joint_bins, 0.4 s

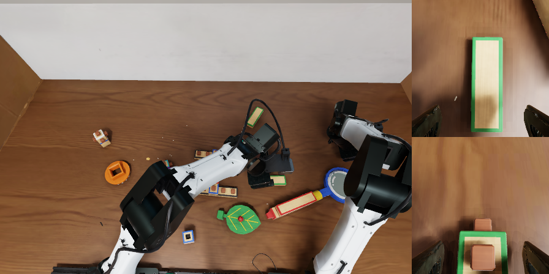R joints -17 133 92 -33 43 68, 420 -509 22, -1 -71 -71, -100 3 -2, 59. L joints -49 127 97 -35 19 35, 310 -170 55, 3 -50 -87, -100 -5 0, 63. Camera 54 4 754, 49 3 -87, 3 -100 -2

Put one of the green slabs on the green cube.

127 131 131 125 127 126 166 128 128 128 128 128 128 182
